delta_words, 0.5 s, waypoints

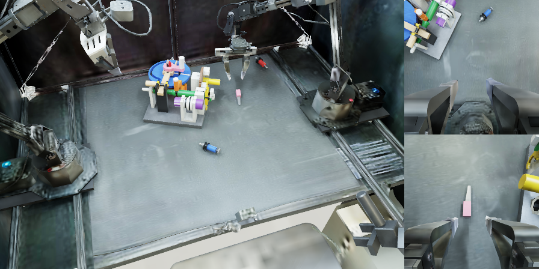R 125 795 1012, 4 86 -52, -100 0 -8, 40. L -222 514 696, 36 93 10, 29 -1 -96, 34. Camera 864, 0 74 67, 100 0 0

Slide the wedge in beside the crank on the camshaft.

R right 4 down 19 near 1 tipnear 2 cw 1 open 1 L right 0 tipaway 0
